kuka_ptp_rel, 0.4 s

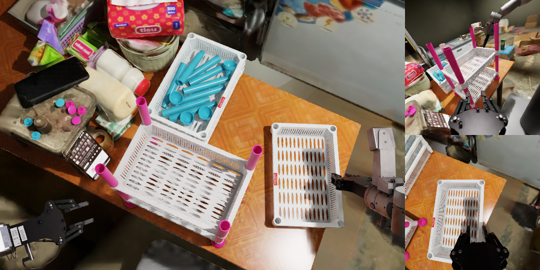R joints 81 52 -105 -87 98 38 -6, 516 -195 100, 35 34 -88, 45 -88 -16, 29. L joints -34 121 118 -126 -13 -60 18, 174 281 228, 71 -65 -25, -70 -69 -18, 28. Camera 172 17 1018, 30 14 -94, 43 -90 0

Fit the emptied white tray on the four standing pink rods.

R: PTP_REL {A1 -0.94, A2 -2.50, A3 0.23, A4 2.83, A5 2.19, A6 0.35, A7 -3.05}
R: GRIP(29.9)
L: GRIP(27.4)
